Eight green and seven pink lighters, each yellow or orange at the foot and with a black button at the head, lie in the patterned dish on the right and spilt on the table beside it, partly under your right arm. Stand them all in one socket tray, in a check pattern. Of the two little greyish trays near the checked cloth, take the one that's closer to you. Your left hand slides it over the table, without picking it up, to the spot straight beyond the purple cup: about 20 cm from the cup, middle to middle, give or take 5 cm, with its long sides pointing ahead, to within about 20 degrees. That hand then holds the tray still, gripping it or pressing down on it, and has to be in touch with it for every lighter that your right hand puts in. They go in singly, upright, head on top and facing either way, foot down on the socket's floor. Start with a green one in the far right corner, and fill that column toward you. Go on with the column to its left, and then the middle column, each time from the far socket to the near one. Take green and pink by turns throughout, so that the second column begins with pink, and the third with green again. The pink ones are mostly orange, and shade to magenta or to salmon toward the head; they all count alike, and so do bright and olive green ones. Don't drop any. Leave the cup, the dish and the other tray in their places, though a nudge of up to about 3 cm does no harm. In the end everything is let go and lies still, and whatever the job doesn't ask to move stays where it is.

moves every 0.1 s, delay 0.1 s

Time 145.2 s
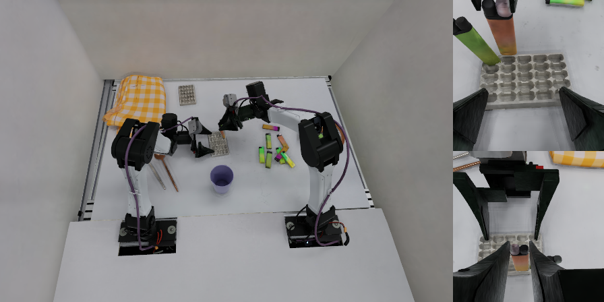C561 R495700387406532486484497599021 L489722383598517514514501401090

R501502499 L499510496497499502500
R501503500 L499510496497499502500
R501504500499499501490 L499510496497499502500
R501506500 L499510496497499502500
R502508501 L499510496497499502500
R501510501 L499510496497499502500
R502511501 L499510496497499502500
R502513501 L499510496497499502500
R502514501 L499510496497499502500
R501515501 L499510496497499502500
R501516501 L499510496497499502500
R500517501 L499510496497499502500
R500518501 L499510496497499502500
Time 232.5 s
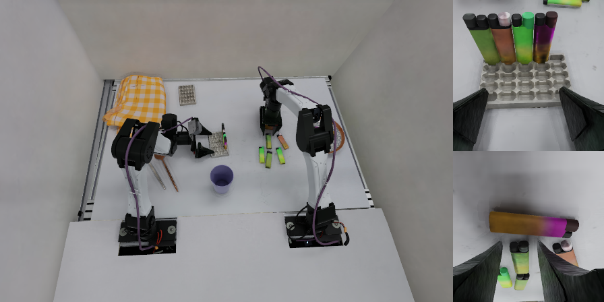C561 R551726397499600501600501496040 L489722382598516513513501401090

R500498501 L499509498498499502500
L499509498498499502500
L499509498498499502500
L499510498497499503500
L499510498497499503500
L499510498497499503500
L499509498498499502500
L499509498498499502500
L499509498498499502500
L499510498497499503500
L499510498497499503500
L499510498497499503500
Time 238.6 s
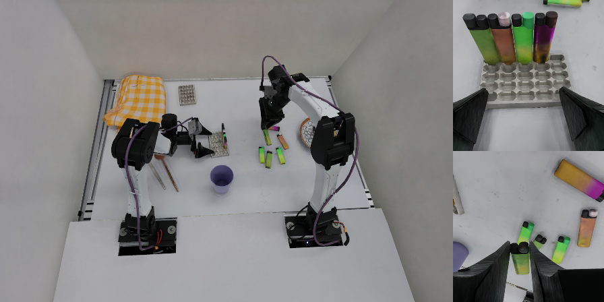C561 R541702389467594512592530525022 L489722382598516513513501401090

R467471493520478523490 L499510498497499503500
R466472492520477522490 L499510498497499503500
R466474491520477522490 L499510498497499503500
R466474491521477522490 L499509498498499502500
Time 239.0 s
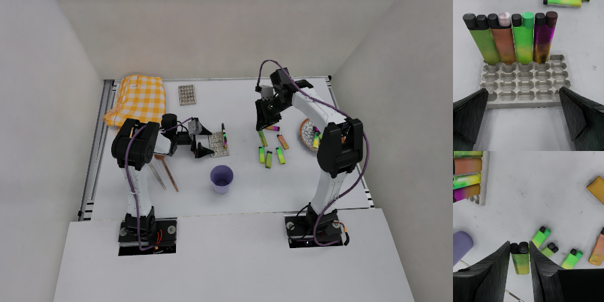C561 R535699386450585515581540544022 L489722382598516513513501401090

R467475490521477522490 L499509498498499502500
R467475490522477522490 L499509498498499503500
R466474490523477522490 L499510498497499503500
R466474489523477522490 L499510498497499503500
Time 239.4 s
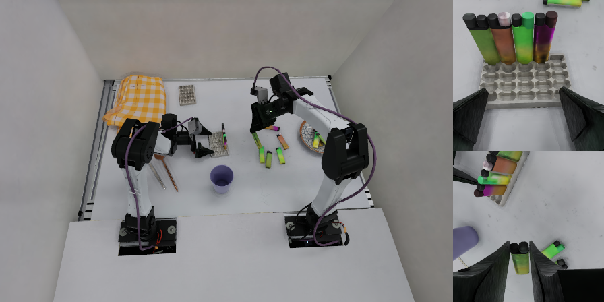C561 R528697382435575515565545561022 L489722382598516513513501401090

R467474489524477522490 L499509498498499502500
R467474489524477522490 L499509498498499502500
R468474488525477522490 L499509498498499503500
R468473487525477521490 L499510498497499503500
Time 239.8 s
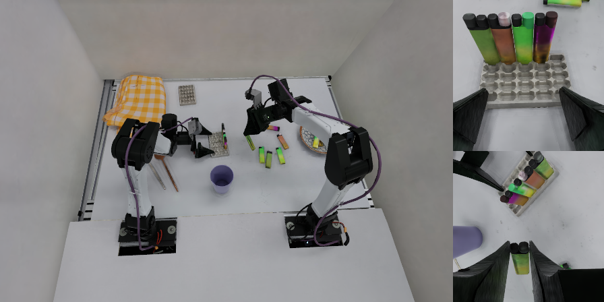C561 R521695379423562512547543577022 L489722382598516513513501401090

R469473486525477521490 L499510498497499503500
R470472486526477521490 L499509498498499502500
R471473485526477522490 L499509498498499502500
R471474484526477521490 L499509498498499502500
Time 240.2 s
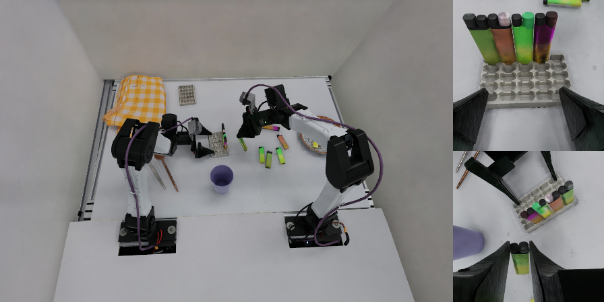C561 R513694376413549506527536589022 L489722382598516513513501401090

R472474483526477521490 L499510498497499503500
R472474482526477521490 L499510498497499503500
R473476482526477521490 L499510498497499503500
R474478481526477521490 L499509498498499502500
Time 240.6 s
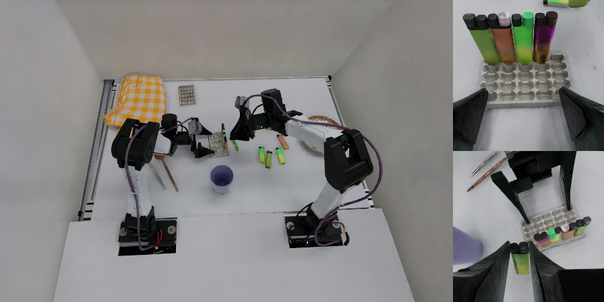C561 R506692372407536498507523597022 L489722382598516513513501401090

R475481481525477520490 L499509498498499502500
R480497486519482516490 L499509498498499502500
R486512492513487511490 L499510498497499503500
R492518495508491508490 L499510498497499503500
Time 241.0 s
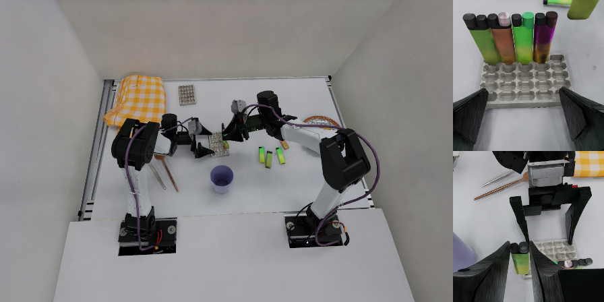C561 R499689370403523489490505599022 L489722382598516513513501401090

R497517497506493506490 L499510498497499503500
R500512496506494506490 L499509498498499502500
R502509496506494506490 L499509498498499502500
R503509495505495505490 L499509498498499502500
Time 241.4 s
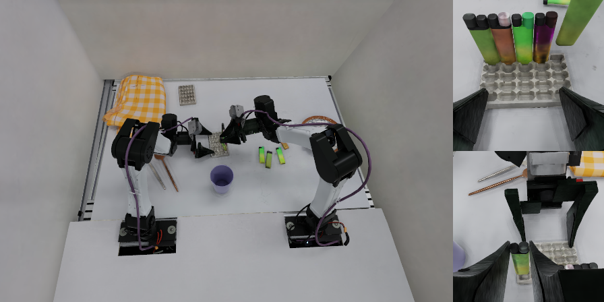C561 R497696370403522487487503599022 L489722382598516513513501401090

R504506495505495504490 L499510498497499503500
R505505495504496504490 L499510498497499503500
R506505496504496504490 L499510498497499503500
R507508496503496504490 L499509498498499502500
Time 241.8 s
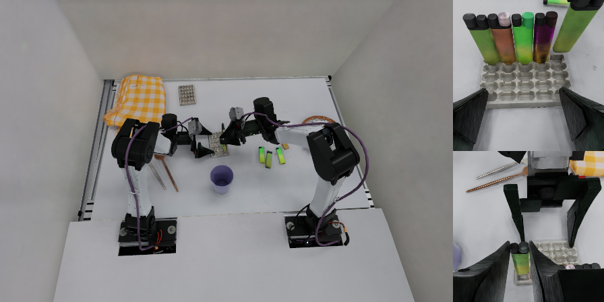C561 R497698371403521486486501599022 L489722382598516513513501401090

R507508496503496504490 L499509498498499502500
R507507495503496504490 L499509498498499502500
R507504495503496504490 L499510498497499503500
R506502495503496504490 L499510498497499503500
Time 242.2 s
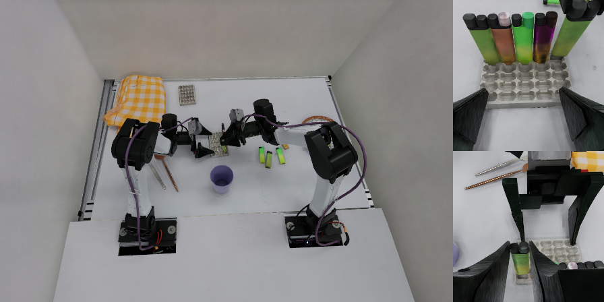C561 R497700371403521486486502599022 L489722382598516513513501401090

R505501495503496504490 L499510498497499503500
R505501494503496504490 L499509498498499502500
R505501494503496503490 L499509498498499502500
R505501494503496503490 L499509498498499502500
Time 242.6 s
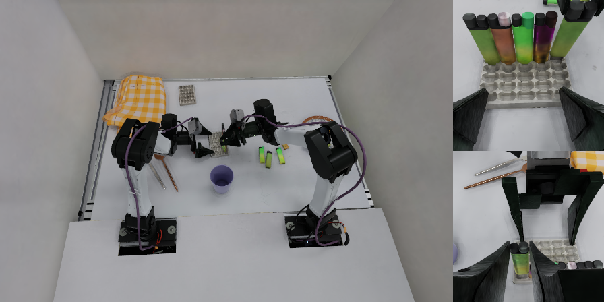C561 R498700371403520486486501599022 L489722382598516513513501401090

R505500495502496503490 L499510498497499503500
R503499497502497502490 L499510498497499503500
R501498498 L499510498497499503500
L499509498498499502500
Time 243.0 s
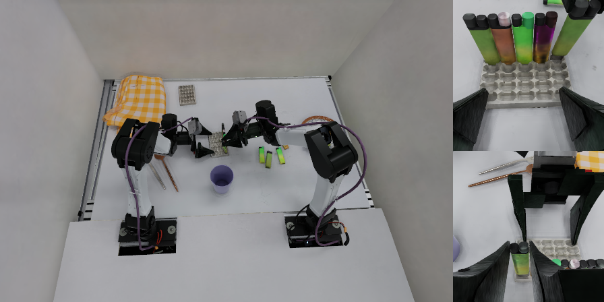C561 R499701370403518483483499598022 L489722382598516513513501401090

L499509498498499502500
L499509498498499503500
L499510498497499503500
R501502500 L499510498497499503500
R502504500500501500490 L499509498498499502500
R502506499 L499509498498499502500
R503508499 L499509498498499503500
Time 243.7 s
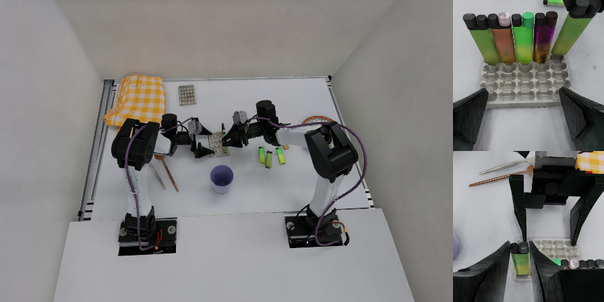C561 R499701370403518483482498598022 L489722382598516513513501401090

R502507501 L499510498497499503500
R501507502 L499510498497499503500
R500507502 L499509498498499502500
R500507501 L499509498498499502500
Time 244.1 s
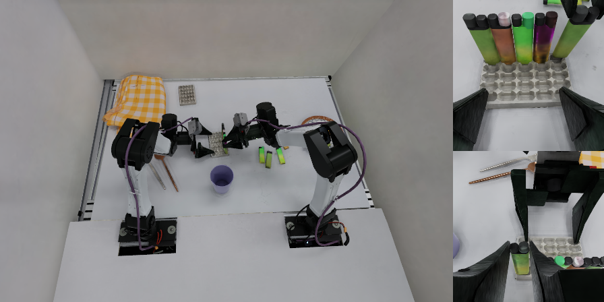C561 R500703369403518483482497598022 L489722382598516513513501401090

R499506501 L499509498498499503500
R499505500 L499510498497499503500
R499506500 L499510498497499503500
R499506500 L499509498498499502500
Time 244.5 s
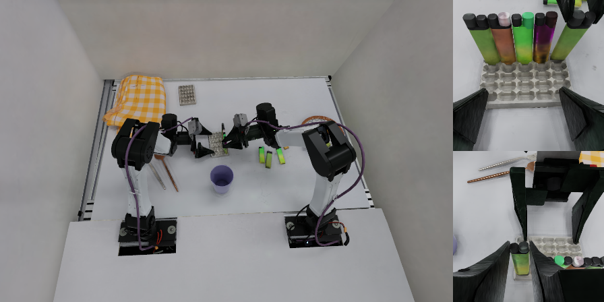C561 R499703369403517483482496598022 L489722382598516513513501401090

R500506501 L499509498498499502500
R500505500 L499509498498499503500
R500505500 L499510498497499503500
R500504500 L499510498497499503500
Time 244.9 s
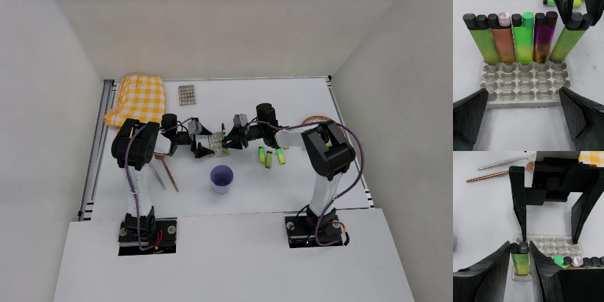C561 R499704370403517483482496598022 L489722382598516513513501401090

R500504500 L499509498498499502500
R500504500 L499509498498499502500
R500504500 L499509498498499503500
R500503500 L499510498497499503500
R500502500 L499510498497499503500
R500502500 L499509498498499502500
R500502500 L499509498498499502500
R500502500 L499509498498499503500
R500502500 L499510498497499503500
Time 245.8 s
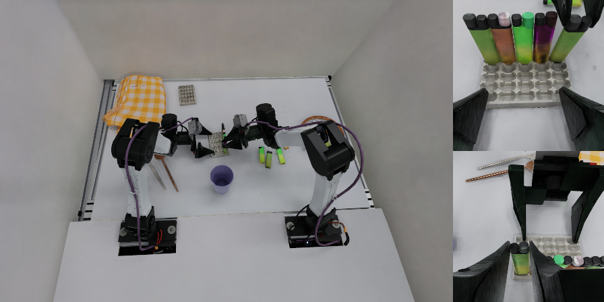C561 R499704370403517483482496598022 L489722382598516513513501401090

R500502500 L499510498497499503500
R500502499 L499509498498499502500
R500502499 L499509498498499502500
R500502499 L499509498498499503500
R500502499 L499510498497499503500
R500502499 L499510498497499503500
R500502499 L499509498498499502500
R500502499 L499509498498499502500
R500502499 L499509498498499503500
R500502499 L499510498497499503500
R500502499 L499510498497499503500
R500502499 L499509498498499502500
R501502499499500499514 L499509498498499502500
R501501499 L499509498498499502500
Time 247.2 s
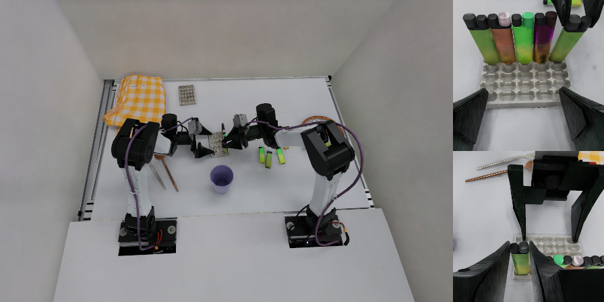C561 R499704370403517484483496598022 L489722382598516513513501401090

L499510498497499503500
R501500501500501500494 L499510498497499503500
R501498501500501500493 L499510498497499503500
R502497501500501500493 L499509498498499502500
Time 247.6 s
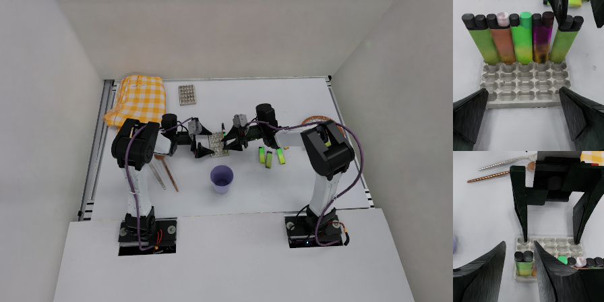C561 R499704369403517483482497598030 L489722382598516513513501401090

R503492501 L499509498498499502500
R505487502 L499509498498499503500
R510479503 L499510498497499503500
R516471504 L499510498497499503500
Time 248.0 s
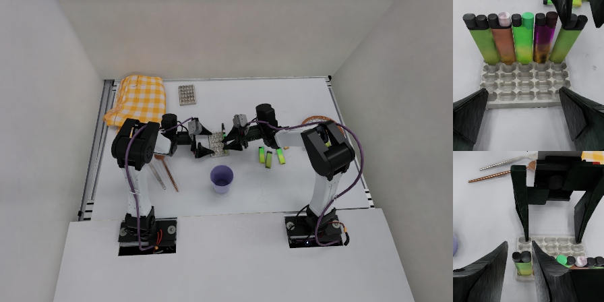C561 R499704369403517482482499598027 L489722382598516513513501401090

R527464507503501501500 L499509498498499502500
R535457512506500502500 L499509498498499502500
R535457516505504500504 L499509498498499503500
R530458518503506498500 L499510498497499503500
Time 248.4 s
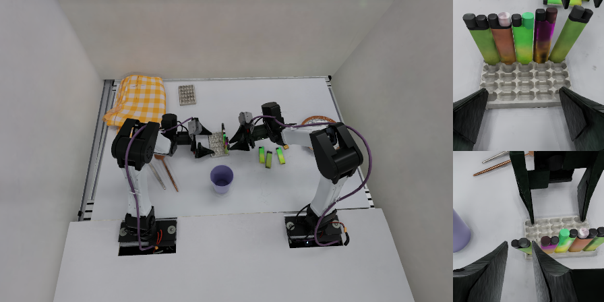C561 R508704370404523486488509599027 L489722382598516513513501401090

R526464516499509495500 L499510498497499503500
R525470518497511492500 L499509498498499502500
R526473522496513490500 L499509498498499502500
R528473524496514490500 L499509498498499503500
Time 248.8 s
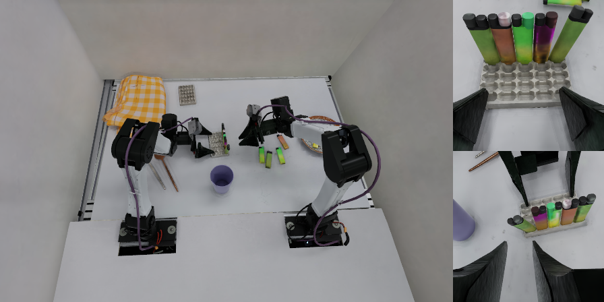C561 R517701372406532493499521598029 L489722382598516513513501401090

R529473525496515489500 L499510498497499503500
R529474524496516489500 L499510498497499503500
R529474524496516488500 L499509498498499502500
R529475525496516488500 L499509498498499502500
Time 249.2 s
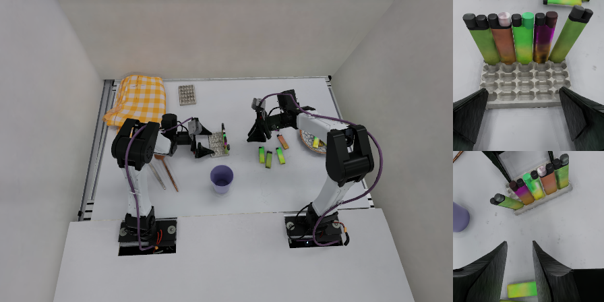C561 R526702377412547501519532593029 L489722382598516513513501401090

R529475526496516488500 L499509498498499503500
R530478526495516488500 L499510498497499503500
R531483526493516487500 L499510498497499503500
R531488526492517487500 L499509498498499502500
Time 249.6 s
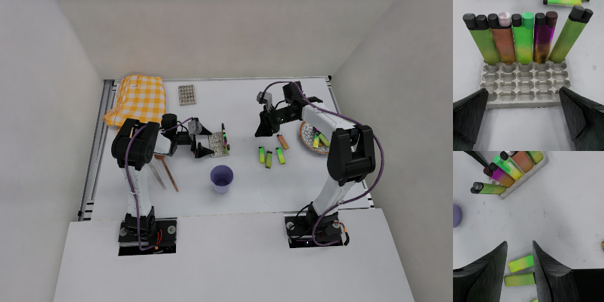C561 R534699382421561509538537585029 L489722382598516513513501401090

R531493525491517486500 L499509499498499502500
R531494524491517486500 L499509498498499503500
R531494525492516486500 L499510498497499503500
R531494526492516485500 L499510498497499503500
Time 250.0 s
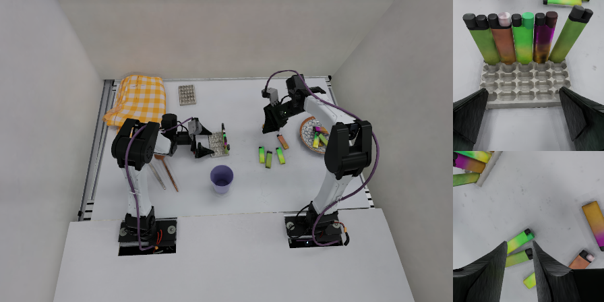C561 R543701386435575510558540571029 L489722382598516513513501401090

R532496525492516485500 L499509498498499502500
R532497525492517485500 L499509498498499502500
R532500524493517484500 L499509498498499503500
R532501524493517484500 L499510498497499503500
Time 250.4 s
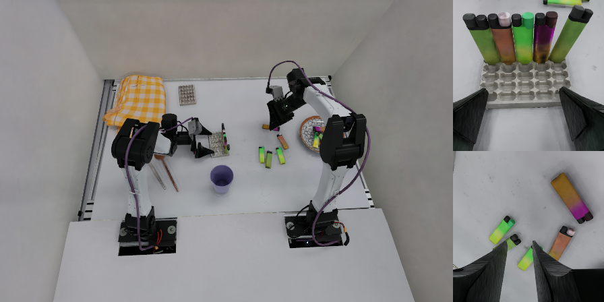C561 R552704391451587508574537556029 L489722382598516513513501401090

R532503524493516483500 L499510498497499503500
R530503524494515484500 L499509498498499502500
R523499519497512488500 L499509498498499502500
R521498516498510490500 L499509498498499503500
